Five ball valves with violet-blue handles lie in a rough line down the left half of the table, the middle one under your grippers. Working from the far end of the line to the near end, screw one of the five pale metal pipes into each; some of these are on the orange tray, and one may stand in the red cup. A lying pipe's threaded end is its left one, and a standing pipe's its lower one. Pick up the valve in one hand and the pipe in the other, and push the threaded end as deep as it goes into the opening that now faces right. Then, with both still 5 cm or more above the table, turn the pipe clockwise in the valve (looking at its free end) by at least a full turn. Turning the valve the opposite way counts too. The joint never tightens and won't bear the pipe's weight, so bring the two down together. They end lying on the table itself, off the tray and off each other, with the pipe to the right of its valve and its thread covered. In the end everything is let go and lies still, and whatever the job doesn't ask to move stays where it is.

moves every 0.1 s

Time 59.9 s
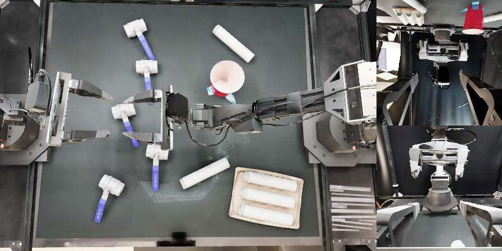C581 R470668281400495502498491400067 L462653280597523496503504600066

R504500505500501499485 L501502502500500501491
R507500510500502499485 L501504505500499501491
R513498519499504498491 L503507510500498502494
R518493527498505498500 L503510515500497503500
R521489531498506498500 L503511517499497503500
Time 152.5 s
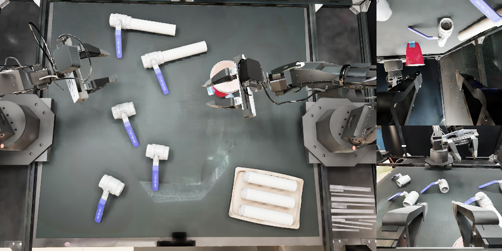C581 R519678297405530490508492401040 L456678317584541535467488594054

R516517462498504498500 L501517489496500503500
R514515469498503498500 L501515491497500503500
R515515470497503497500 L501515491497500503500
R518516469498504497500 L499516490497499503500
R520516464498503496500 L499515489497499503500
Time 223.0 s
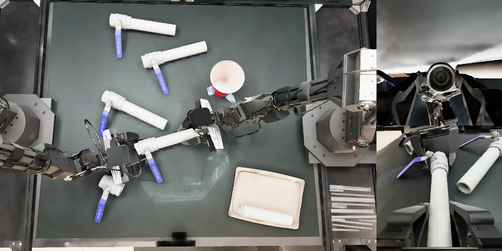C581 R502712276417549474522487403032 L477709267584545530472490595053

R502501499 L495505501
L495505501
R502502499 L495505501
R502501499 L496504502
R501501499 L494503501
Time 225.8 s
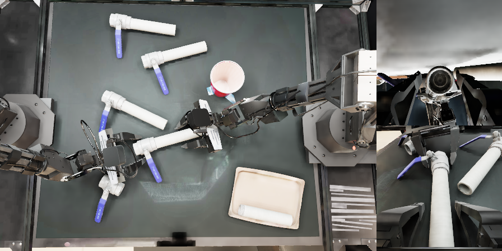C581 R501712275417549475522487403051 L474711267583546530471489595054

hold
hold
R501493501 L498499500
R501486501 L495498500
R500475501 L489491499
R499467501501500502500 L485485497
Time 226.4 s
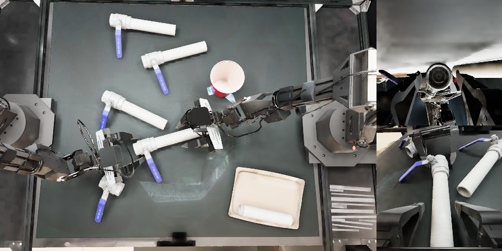C581 R501708276417550475521487403051 L471708266584546530471490595054

R504464504501500502500 L482474495
R509464505500500500500 L479468495
R513461505 L482459495
R515459505 L485454495
R518461499501501502495 L482456498498501501500
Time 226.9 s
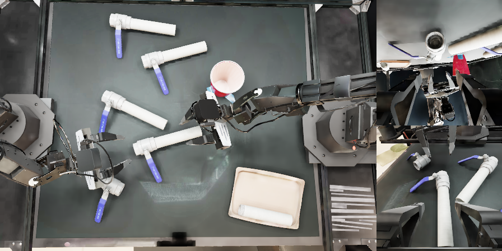C581 R505692276417550474521485403050 L463690264584545530472488595054

R521465493501501502495 L480459498497503502500
R524471484498501503500 L476467496497507504500
R527476476497501503500 L475473493496509506500
R520486482497501502500 L483486493497507505500
R517496478496501501500 L488494493497507504500
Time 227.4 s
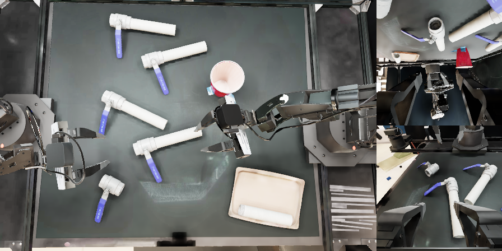C581 R514682270415545474520483404047 L454677263584550519482492598054

R518504472495502501500 L489499492499509504500
R515505475496501500500 L492501492499508503500
R515508474495502499500 L495503491500508502500
R516511475495503499500 L496507491501508503500
R518514471495503498500 L496509491501509503500
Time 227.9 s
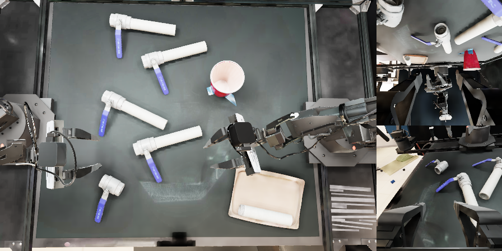C581 R519685260414543474519480404047 L451677261584553510492494599054

R518515471495504498500 L496510490501509503500
R517514476496505498500 L497510491500508503500
R516514477496506498500 L497510492500507503500
R516514480497506497500 L497510493501507503500
R516513481497506497500 L497510494501507502500
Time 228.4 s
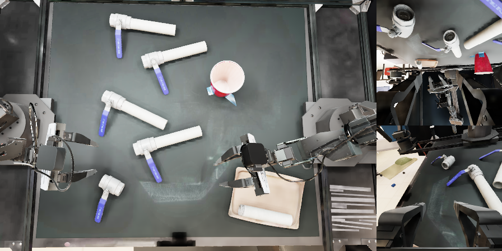C581 R527689248412542478512475404047 L449680257583556498506495600054

R515512483498506498500 L497510493501507502500
R516511484499506498500 L497509493501507502500
R516510484500505498500 L497508493501507502500
R517510484500505498500 L497509493500507502500
R518510485501506498500 L498509493500507502500
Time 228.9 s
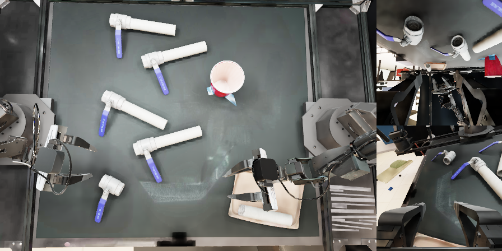C581 R532691241411542484505473404047 L447683255582557490515496599054

R518509485501506498500 L498509493501506502500
R518508484501505498500 L498509493501506502500
R517507484501505499500 L497510494501506502500
R518506483502505499500 L497510494501506503500
R519505482502505499500 L498510494501506503500
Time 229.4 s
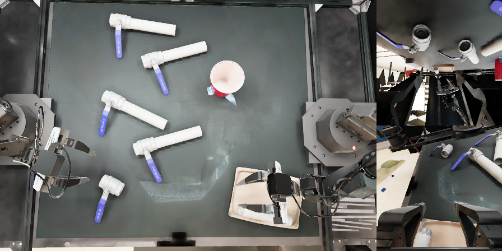C581 R542694234411545494494476403047 L445686252579558481525497597054

R520505482502506499500 L498510494501506502500
R521504482502506499500 L497511494502506502500
R524503482503506500500 L496511494501506503500
R525502481503506500500 L496511494501506503500
R528502480503505500500 L496511495501506503500
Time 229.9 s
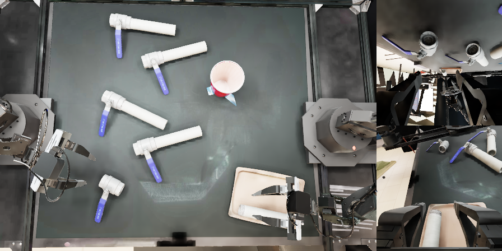C581 R551695227411545503485479403047 L443689249577559475533498595054

R530501480502506500500 L496511494501506503500
R533500480502506500500 L495511493501506504500
R534499480502506500500 L494511493501506504500
R523500487502503500500 L497508496501504503500
R521499489502503501500 L497508497501504503500
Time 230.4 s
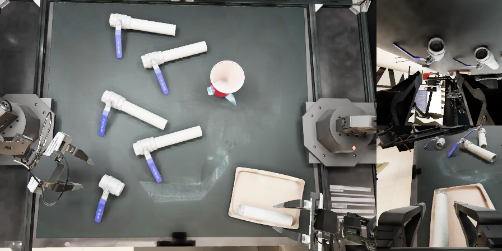C581 R565695220411545512477481405047 L441692247573560468541499591054

R521500491502503500500 L497507497501503502500
R519499491 L498506498501503502500
R509504493 L502511496501502502500
R500507496 L505515495
R497509498 L506517497503502502500
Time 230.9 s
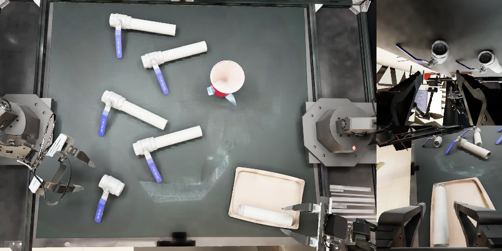C581 R570696218412545517474483405047 L441694245572560465542503591054

R496507498 L506515497504503500500
R496507498 L505514498504503500500
R496505499 L504510500504502501500
R496505500 L504510500504502501500
R496506500 L505511501
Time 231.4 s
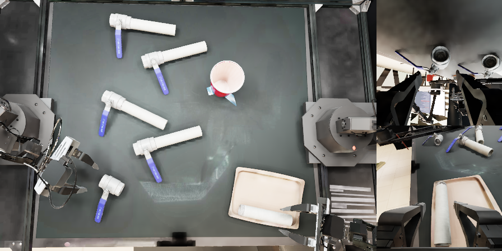C581 R570698217412545516474483405047 L442698244571561465544500590054

R496506500 L506510500
R496505501 L506508500
R496503501 L504506500
R497502501 L504503501
R497502501 L504503501
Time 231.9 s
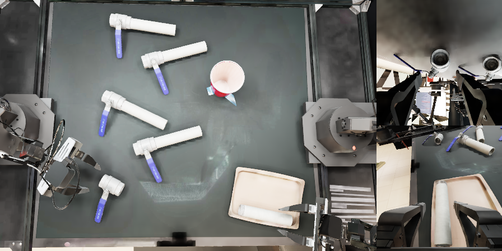C581 R570699217412545516474483405047 L443700243571561465545499589054

R497502502 L503503501
R498502501 L503503502
R498501502 L503501500
R499501502 L504499500
L502499499
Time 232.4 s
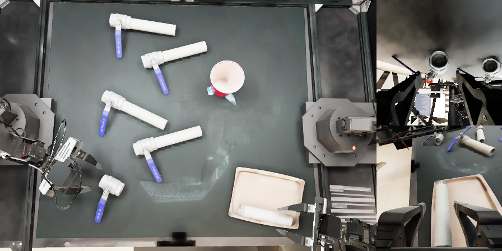C581 R569699217412544515475483405047 L444701244570562466544499590054

hold
hold
hold
hold
R497510500 L509508494499500499500
R494519501 L518516489
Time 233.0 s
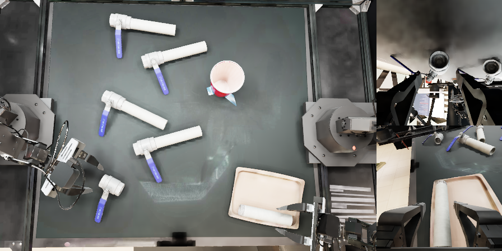C581 R568702217412544515475482405047 L446703243570562466543500590054

R492523502 L520519489
R493523502 L518518491
R494520501 L513514493
R495516501500500500500 L511509495
R497511501 L506505498
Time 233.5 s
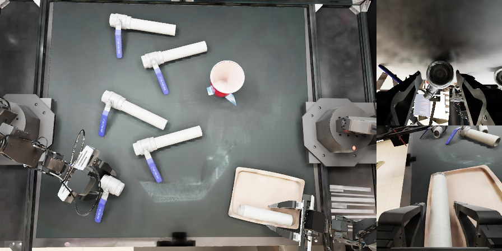C581 R566710218412544516474482405047 L452710239571562466544499590054

R498507501 L502504501500500500500
R499503500501500500460 L500502501500500500460
R500501501500500500460 L500500501500500500460
R500500500500500500468 L500499500499500500460
R500500500500500500469 L500499501499499500460
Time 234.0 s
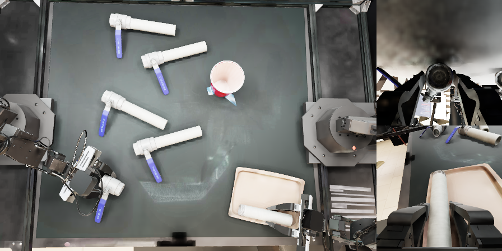C581 R565711218412544516475482405032 L453711239570562466545498589042

R500500500500500500469 L499499501499499500460
R500500500500500500469
R500498500 L501496500
R500495500499501500490 L502493499499499499490
R500489500 L501488499
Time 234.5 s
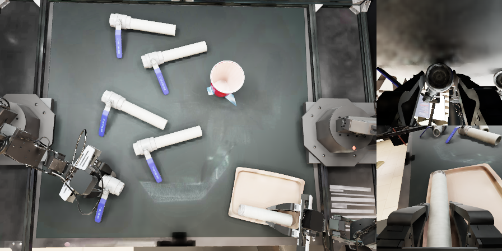C581 R565711218412544516474482405032 L452710240570563467544499590042

R500483500 L500482498499501499490
R500473500 L501473498
R499465499500500501490 L501468499500501499490
R499473499 L503475499
R499484498 L503485498
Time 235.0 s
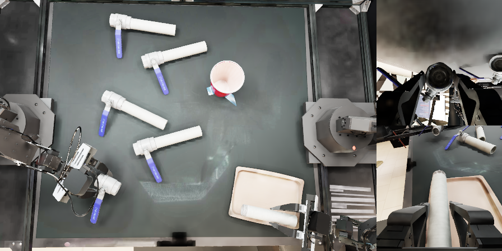C581 R565704219412545517474484405032 L452702240569564467544499590042

R500491497 L503492497
R499492496 L504494497
R499492496 L504494496
R499494497 L504494497
R500496497 L503494497
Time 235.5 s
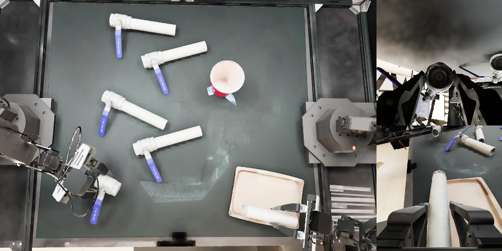C581 R565702219412544517473483405032 L452701240570563466544500590042

R500498497 L502496498
R500498498 L501498499
R499499498
hold
hold
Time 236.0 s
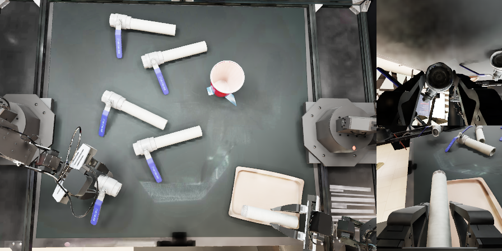C581 R565702218412544517474483405032 L452700240570563466544499590042

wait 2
R495497504504499501490 L501497499497498499490
R489495510508499502490 L502494498494497499490
R480490519513499504490 L505488497489494498490
R475487527518499505490 L505485497486493497490
R482491523514500503490 L504489499490494498490
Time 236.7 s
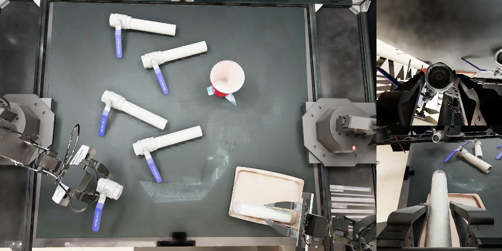C581 R560698222410538520477495403032 L454696238574557463539510592042

R482491525515500503490 L503489500489495498490
R479489527518499503490 L502488500486494499490
R484492522514499503490 L501492502490495499490
R483490526514501503490 L500492502490495499490
R482488528518499503490 L500490500486495499490
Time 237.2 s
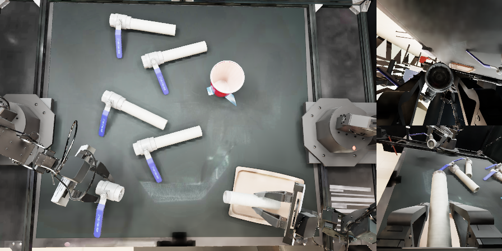C581 R551692230408528527478519404032 L456690237578546459531529591042

R478485532522499504490 L501485500483494498490
R477484535523500504490 L501485500482494498490
R478483534523500504490 L501485501482494499490
R479482533523500504490 L501485501482495499490
R480482532523500504490 L501484502481495498490
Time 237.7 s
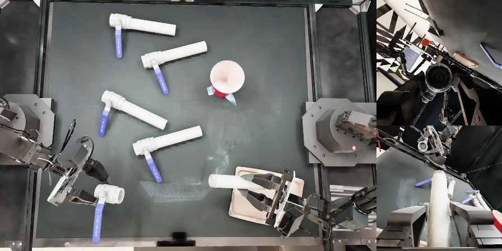C581 R540684242406512533477549416032 L457682237583531454524555580042

R481482531522500503490 L501484503481496498490
R483482530522500503490 L501484503481496498490
R483481529522500504490 L501485504482496499490
R485481528522500504490 L501485505481496499490
R486481526523499504490 L501486506481496499490
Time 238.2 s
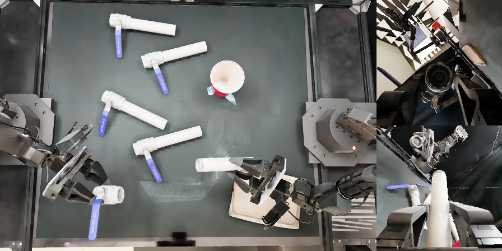C581 R532675252406495533474574438032 L459673237587512452521578559042

R487482524523499503490 L502486508481496498490
R488481523522499503490 L501488508482496499490
R489481523522500504490 L502487510481496499490
R490481521522500504490 L503487511481496499490
R491482520522500504490 L503488513481496499490
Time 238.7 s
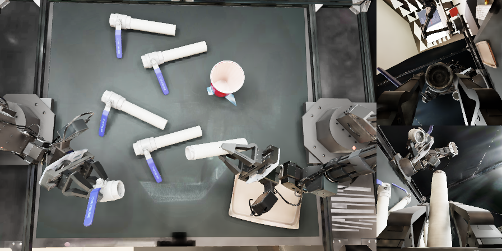C581 R526666260406479528470589467032 L461665240589494456522592531042

R492483518522500503490 L503488513482496499490
R493483518522500503490 L503489514482497500490
R495484517522500503490 L504488515481497500490
R496483516521501503490 L505489516481497499490
R497483515521501504490 L505488516481497499490
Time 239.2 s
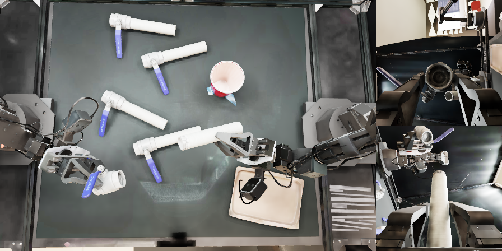C581 R522659266408466518465594500032 L462658245591479463523597501042

R497483514521501504490 L505487517481497499490
R498484514521501504490 L506486517481496498490
R499484514521501503490 L507486518481497498490
R499485513521501503490 L507485518480497498490
R500485512521502503490 L507485519480497498490
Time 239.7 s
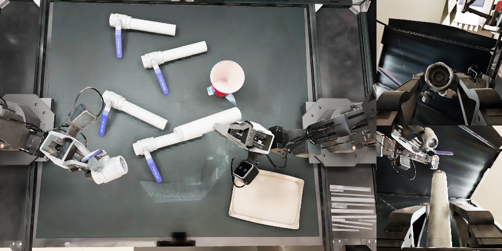C581 R519652270410457507460587529032 L464652250591467474526593473042

R500485512521502504490 L507486519480498497490
R501485511521501504490 L507487520480498497490
R500486511520501504490 L508486522480498497490
R500485511520501505490 L508487522480498497490
R500484510521501505490 L508488522481498497490
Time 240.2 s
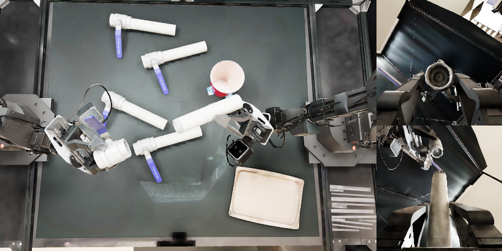C581 R519647275413452491457568559032 L467645258589456489530575441042

R500484510521501505490 L508489522481498497490
R499485510521501505490 L508490523481498497490
R499486510521502505490 L508491523481498497490
R500486511521502505490 L509491523480498497490
R500486511521502506490 L510491523481498496490
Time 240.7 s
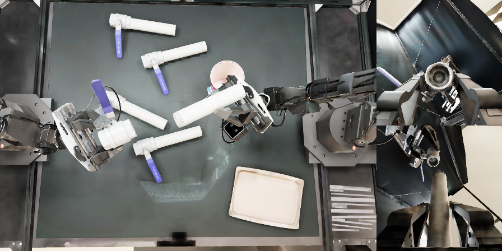C581 R519643279416451475453540578032 L471640266586450505534551421042

R500486513521502506490 L510492523481498496490
R500486514521502505490 L511493523481498496490
R500486515521502505490 L511493524481498497490
R501486516521502506490 L512494524481498497490
R501487517521503506490 L513495523481498497490
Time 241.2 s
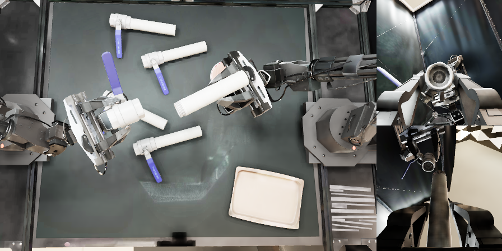C581 R520640284420455461451512586032 L475636273583449521537525411042

R501487518522503506490 L514496522481498496490
R501486520522503506490 L514497522481499497490
R502487521522504505490 L515497522481499496490
R503487522521504505490 L514497521480500496490
R502490516514504504490 L510499513487500498490
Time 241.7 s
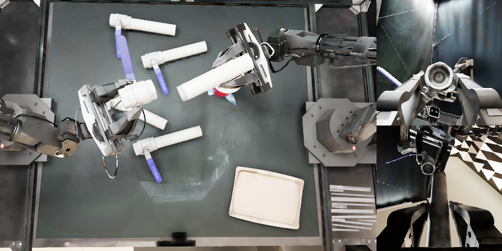C581 R521637291422465448453479585032 L481633281580452537539494408043

R501491516512504503490 L509501511489500498490
R501491515512503503490 L509500511489500497490
R502490516513504503490 L509499512488500497490
R501491515509504503490 L507500509492500499490
R496492510504503503490 L505501505497500499490
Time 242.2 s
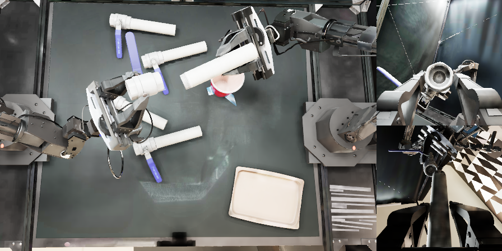C581 R522636297422474443455462580032 L484632285578456545539477411042

R492492505501502503490 L505500503
R489493504499502503490 L505500503
R488495503498502502490 L504499502501499499490
R488496503498502502490 L504499501
R488496504498502501490 L504499501
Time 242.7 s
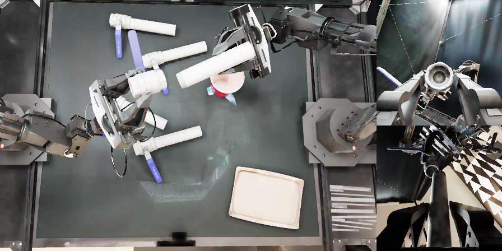C581 R520635297422474443455459579032 L485631286577456546539477411042

R490496505498503502490 L503499501
R492497505497502501490 L502500501
R493497504497502501490
R494497505497502501490
R494497504497502501490 L502501499
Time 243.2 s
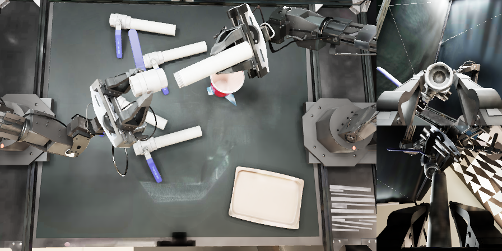C581 R519635297422474443456459580032 L486631286577455546540477411042

R494497504497502501490
R496497504
R498498502
R499500502
hold
